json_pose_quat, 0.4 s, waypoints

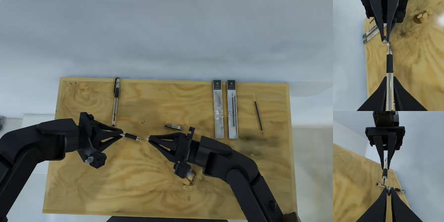R 450 46 109, 28 96 -4, 80 -21 56, 6. L 463 137 109, 19 -80 -57, -79 22 -57, 10. Camera 364 10 816, 22 1 -98, 2 -100 0
{"right": {"position": [0.450, 0.046, 0.109], "rotation": [0.237, -0.423, -0.583, -0.652], "gripper": 0.006}, "left": {"position": [0.463, 0.137, 0.109], "rotation": [0.129, 0.439, -0.769, 0.446], "gripper": 0.010}}

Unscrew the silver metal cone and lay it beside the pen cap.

{"right": {"position": [0.440, 0.015, 0.095], "rotation": [0.265, -0.514, -0.595, -0.558], "gripper": 0.000}, "left": {"rotation": [0.131, 0.439, -0.768, 0.447], "gripper": 0.000}}
